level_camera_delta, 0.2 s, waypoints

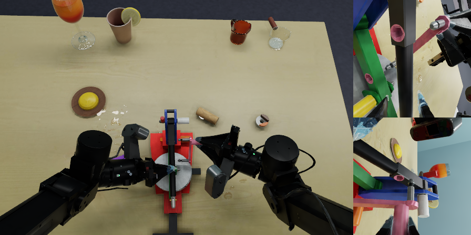R 54 634 233, -87 18 45, 0 -93 38, 13. L -26 661 177, 86 47 21, 52 -79 -32, 29. Camera 746, 0 91 42, 100 0 0

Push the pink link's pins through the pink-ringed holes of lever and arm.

R500502500498501499487 L511504506500499499501
